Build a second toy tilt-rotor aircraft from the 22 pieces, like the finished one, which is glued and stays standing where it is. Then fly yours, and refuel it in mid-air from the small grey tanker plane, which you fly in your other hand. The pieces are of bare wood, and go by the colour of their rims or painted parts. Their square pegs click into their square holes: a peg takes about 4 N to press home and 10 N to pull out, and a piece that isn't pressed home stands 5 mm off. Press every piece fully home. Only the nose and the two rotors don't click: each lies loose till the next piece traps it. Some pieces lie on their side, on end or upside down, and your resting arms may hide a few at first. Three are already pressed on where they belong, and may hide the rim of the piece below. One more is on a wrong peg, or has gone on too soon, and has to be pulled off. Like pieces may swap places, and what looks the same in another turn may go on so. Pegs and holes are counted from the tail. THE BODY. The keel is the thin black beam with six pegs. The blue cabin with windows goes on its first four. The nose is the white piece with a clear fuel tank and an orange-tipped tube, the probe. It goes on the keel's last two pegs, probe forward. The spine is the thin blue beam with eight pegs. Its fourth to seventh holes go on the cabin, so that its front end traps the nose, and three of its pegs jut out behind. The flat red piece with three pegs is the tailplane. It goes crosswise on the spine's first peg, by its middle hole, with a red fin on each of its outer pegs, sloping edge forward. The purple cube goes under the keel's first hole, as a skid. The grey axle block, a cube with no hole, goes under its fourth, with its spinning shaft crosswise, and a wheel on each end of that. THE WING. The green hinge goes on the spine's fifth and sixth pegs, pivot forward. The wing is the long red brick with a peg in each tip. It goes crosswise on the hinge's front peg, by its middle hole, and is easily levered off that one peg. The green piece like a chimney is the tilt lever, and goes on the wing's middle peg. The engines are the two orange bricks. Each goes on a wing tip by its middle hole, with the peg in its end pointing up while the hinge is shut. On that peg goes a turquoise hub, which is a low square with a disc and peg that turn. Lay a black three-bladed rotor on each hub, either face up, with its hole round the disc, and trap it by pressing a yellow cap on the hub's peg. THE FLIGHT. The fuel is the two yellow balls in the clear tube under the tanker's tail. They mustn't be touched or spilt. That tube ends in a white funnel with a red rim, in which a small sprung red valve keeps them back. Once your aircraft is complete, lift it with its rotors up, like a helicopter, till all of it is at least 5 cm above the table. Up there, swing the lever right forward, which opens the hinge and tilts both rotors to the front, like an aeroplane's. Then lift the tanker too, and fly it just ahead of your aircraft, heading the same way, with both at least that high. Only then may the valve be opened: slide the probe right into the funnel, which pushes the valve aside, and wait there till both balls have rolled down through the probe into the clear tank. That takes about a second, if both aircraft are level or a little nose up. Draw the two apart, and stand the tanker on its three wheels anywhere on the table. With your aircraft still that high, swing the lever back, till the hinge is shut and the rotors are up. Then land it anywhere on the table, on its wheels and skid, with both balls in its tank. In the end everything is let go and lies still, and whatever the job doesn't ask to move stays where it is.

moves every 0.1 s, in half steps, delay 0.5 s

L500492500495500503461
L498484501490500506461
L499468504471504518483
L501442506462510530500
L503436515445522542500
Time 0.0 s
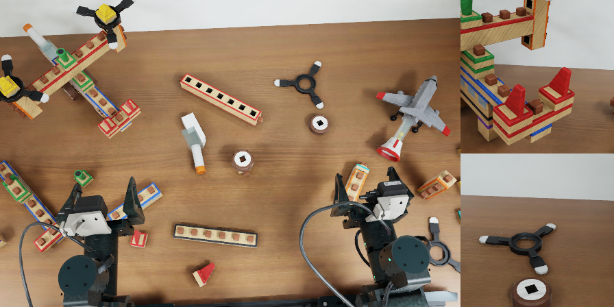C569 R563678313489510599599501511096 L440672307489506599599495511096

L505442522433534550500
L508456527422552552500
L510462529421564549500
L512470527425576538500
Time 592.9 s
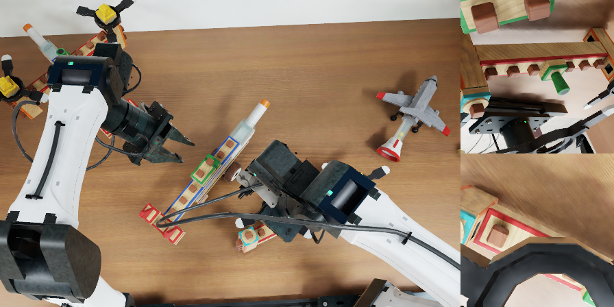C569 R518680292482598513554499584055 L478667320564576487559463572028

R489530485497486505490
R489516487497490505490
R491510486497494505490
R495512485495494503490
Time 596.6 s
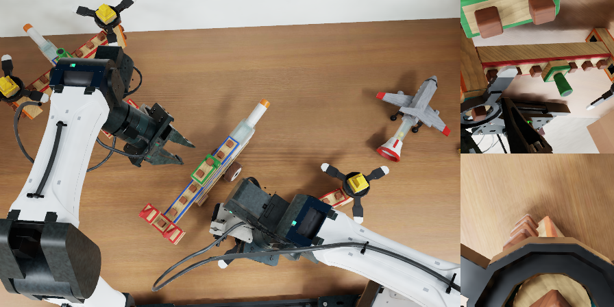C569 R508695285474596506525500597055 L478668319564576486559463572028

R502504500
R500506500499498498490
R500508500497498495490
R500506500
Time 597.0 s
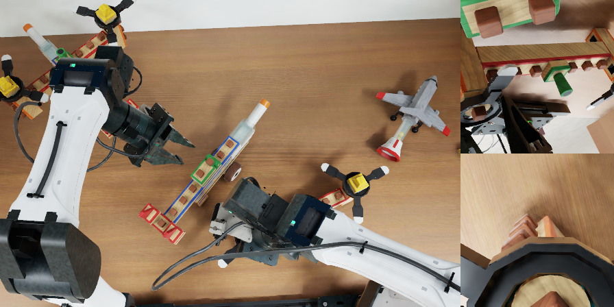C569 R508696285475597506526500597055 L478668319564576486559463572028

hold
hold
hold
hold
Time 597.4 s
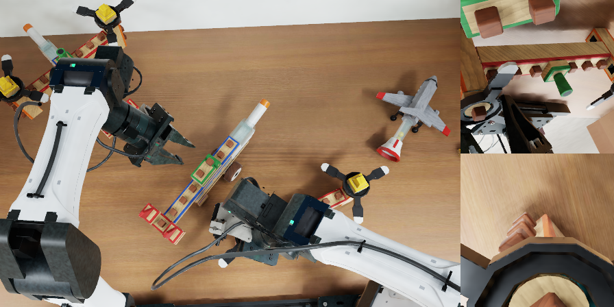C569 R508696286476597506526500597055 L478668319564576486559463572028

hold
R502504499
R502504499
R502504499
R502504499
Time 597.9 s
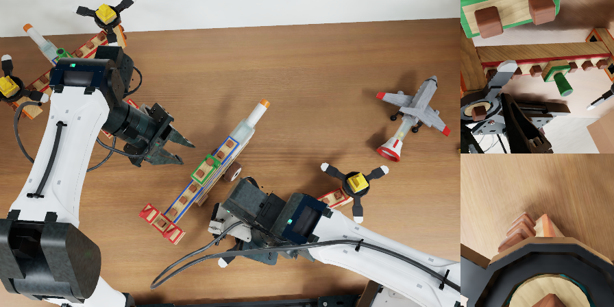C569 R508696286476597506526500597055 L478668319564576486559463572028

R502504499
R502504499
R502504499
R502504499
R502504499
R502504499500500500526
R502504499500500500526
R502504499500500500521
hold
R500496500
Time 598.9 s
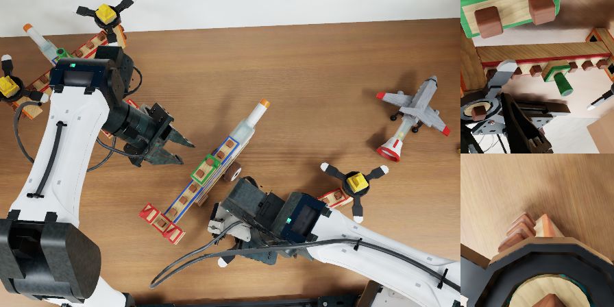C569 R508696286477597506526500597055 L478668319564576486559463572028

R500494502
R492474506504500507500
R487454511506502510500
R485422513507502512500
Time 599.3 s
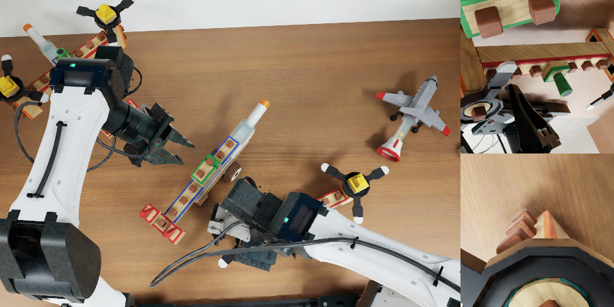C569 R508698285478597505526501597080 L478668319564576486559463572028

R481392518509502514500
R487398513507502512500
R499420506504502507500
R508456500500502500500
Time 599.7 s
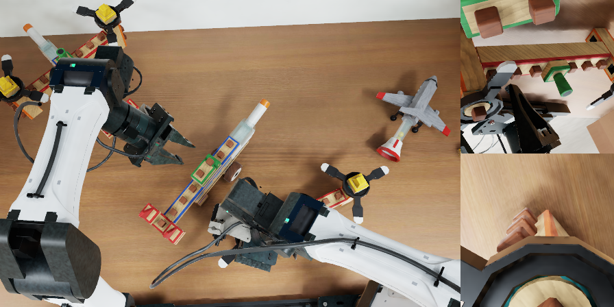C569 R508697285478597505526501597080 L478668319564576486559463572028

R506474499498502500500
R499478504
R494478507
R492476508503500507500
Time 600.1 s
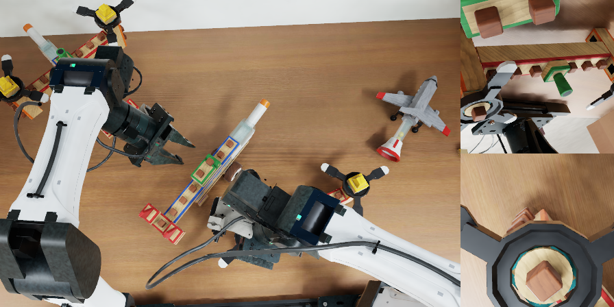C569 R509685285476597506526500597080 L478668319564576486559463572028

R492476508503500507500
R492476506503500507500
R492476506503502507500
R492482506503502505500
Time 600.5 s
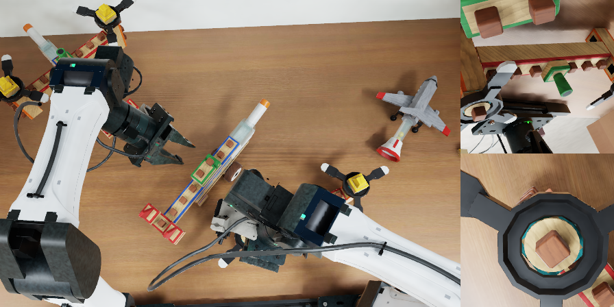C569 R510684284479598504526501597080 L478668319564576486559463572028

R497488503
R500494502
hold
hold
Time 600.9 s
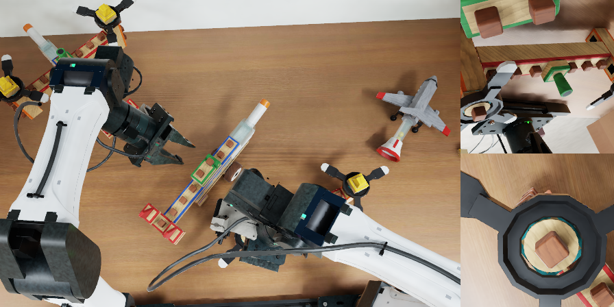C569 R510683285478597505525501597080 L478668319564576486559463572028

hold
hold
R497488503501500502500
R494474507503500505500
